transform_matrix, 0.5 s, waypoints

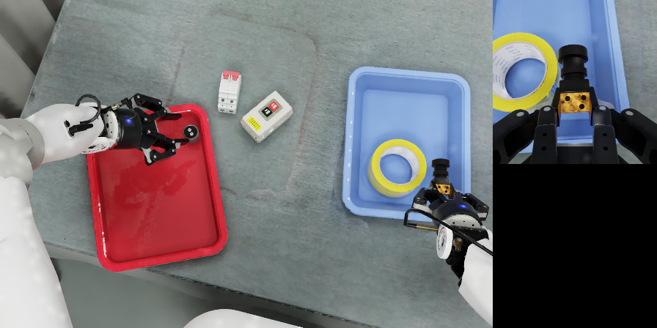R 461 -293 86, 63 6 -77, 10 -99 1, 30. L 458 229 82, 38 -63 -67, 86 51 1, 52. Camera 118 9 1237, 25 6 -97, 24 -97 0
right matrix: 0.765 0.105 0.635 0.461 0.085 -0.994 0.062 -0.293 0.638 0.006 -0.770 0.086; gripper: 0.030
left matrix: -0.332 0.862 0.384 0.458 0.584 0.507 -0.634 0.229 -0.741 0.014 -0.671 0.082; gripper: 0.052

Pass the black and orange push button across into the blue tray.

right matrix: 0.769 0.058 0.637 0.463 0.044 -0.998 0.037 -0.300 0.638 0.000 -0.770 0.077; gripper: 0.000
left matrix: -0.335 0.862 0.381 0.458 0.584 0.507 -0.634 0.235 -0.739 0.011 -0.673 0.077
